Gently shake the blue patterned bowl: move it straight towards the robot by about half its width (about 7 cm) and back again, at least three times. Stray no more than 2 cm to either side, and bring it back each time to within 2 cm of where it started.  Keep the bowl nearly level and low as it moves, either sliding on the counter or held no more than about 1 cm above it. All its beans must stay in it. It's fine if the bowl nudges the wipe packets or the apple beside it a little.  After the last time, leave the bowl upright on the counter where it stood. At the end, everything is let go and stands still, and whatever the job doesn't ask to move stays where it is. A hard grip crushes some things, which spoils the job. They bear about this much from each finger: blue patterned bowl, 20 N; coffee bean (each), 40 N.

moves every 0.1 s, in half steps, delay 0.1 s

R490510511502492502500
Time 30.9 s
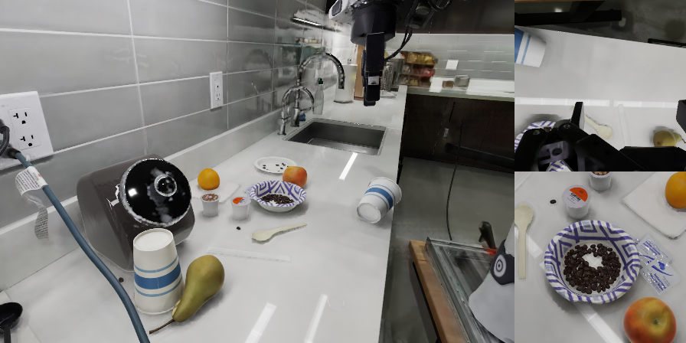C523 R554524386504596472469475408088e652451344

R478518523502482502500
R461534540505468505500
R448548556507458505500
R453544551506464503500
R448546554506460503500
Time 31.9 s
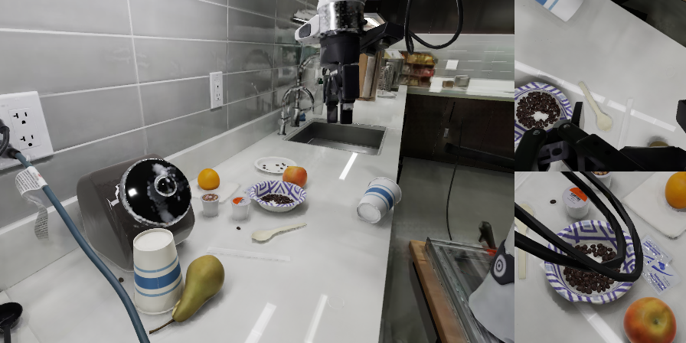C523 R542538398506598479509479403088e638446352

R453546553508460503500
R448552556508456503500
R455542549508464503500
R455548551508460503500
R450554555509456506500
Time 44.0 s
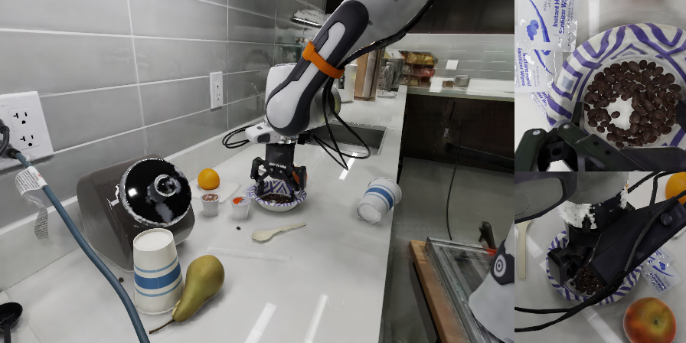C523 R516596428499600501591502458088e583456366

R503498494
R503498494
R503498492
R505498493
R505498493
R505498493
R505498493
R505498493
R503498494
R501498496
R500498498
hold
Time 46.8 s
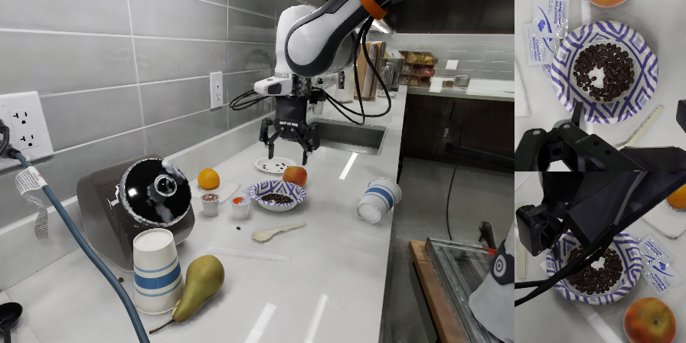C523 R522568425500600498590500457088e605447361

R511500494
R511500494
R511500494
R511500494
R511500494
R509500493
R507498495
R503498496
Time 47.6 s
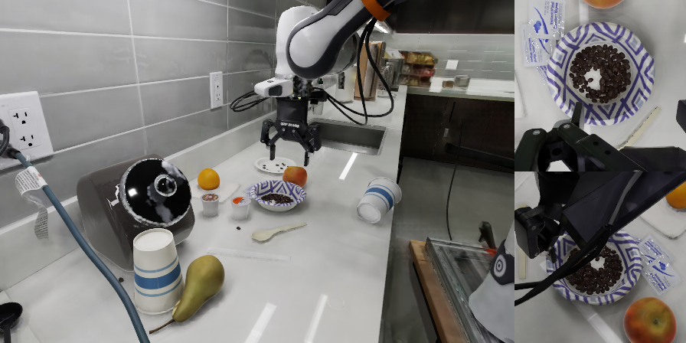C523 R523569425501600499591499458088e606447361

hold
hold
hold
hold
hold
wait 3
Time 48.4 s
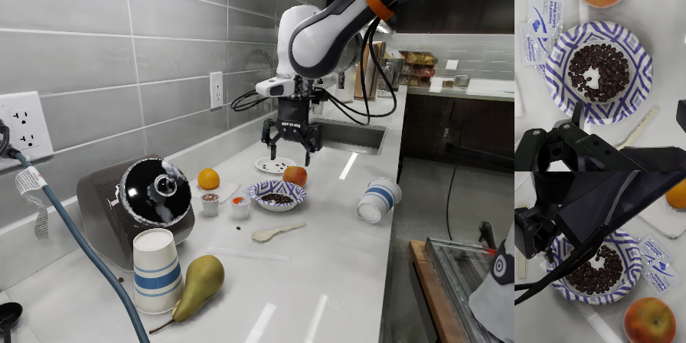C523 R523569424500600500591500458088e607447361

hold
hold
hold
hold
hold
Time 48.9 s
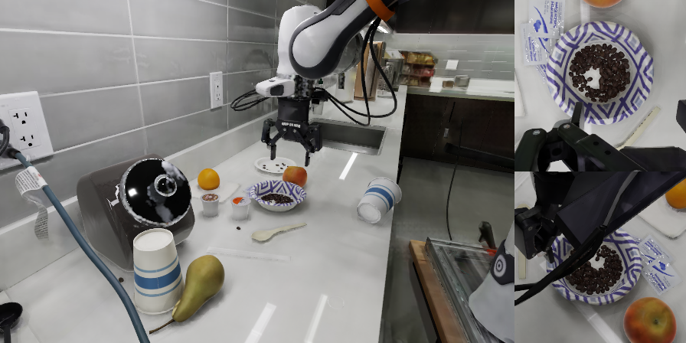C523 R523569424500600500591500458088e607447361

hold
hold
hold
hold
hold
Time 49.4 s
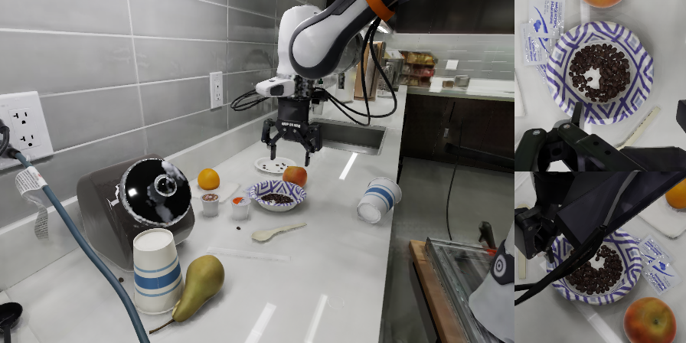C523 R523569424500600500591500458088e607447361

done
